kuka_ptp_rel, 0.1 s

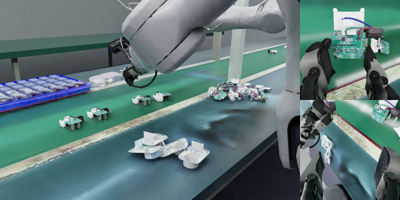R joints -29 -70 56 -47 -4 -7 79, 551 -97 182, 7 78 -62, 25 -61 -75, 78. L joints 47 -59 -30 -86 16 21 -11, 555 66 136, 75 -44 -49, -26 -88 39, 45. Camera -154 734 355, 65 -69 -31, -73 -69 0

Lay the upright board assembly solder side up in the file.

R: PTP_REL {A1 0.55, A2 1.16, A3 -3.25, A4 -0.51, A5 0.05, A6 -3.03, A7 -1.88}
R: GRIP(76.1)
L: PTP_REL {A1 -1.73, A2 -1.09, A3 1.19, A4 0.74, A5 0.86, A6 4.17, A7 -2.92}
L: GRIP(29.2)
